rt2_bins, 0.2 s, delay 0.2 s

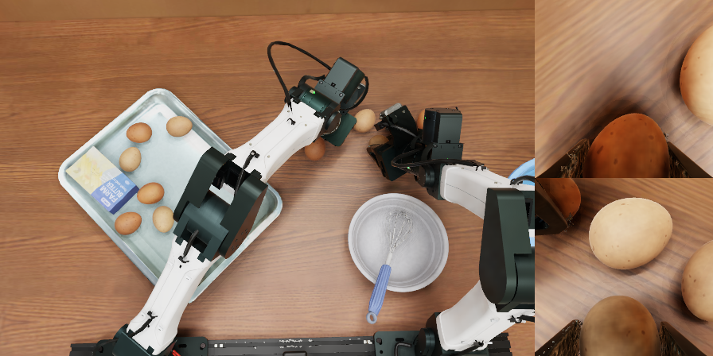R 402 -206 23, 56 34 -75, 50 -87 -2, 42. L 457 -106 22, 33 -26 -91, -61 -79 0, 44. Camera 27 33 898, 34 0 -94, -3 -100 -1

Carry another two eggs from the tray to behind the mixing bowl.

0 128 128 128 128 128 128 148 128 128 127 128 128 127 141
